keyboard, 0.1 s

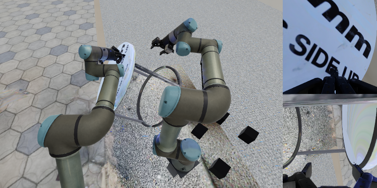R 103 583 875, -53 76 38, -82 -57 0, 80. L -130 607 851, 57 52 64, -40 -51 77, 1. Camera 1321, 0 77 63, 100 0 0

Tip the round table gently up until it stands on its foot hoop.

R> a5 r3 s2 x1 L> x1
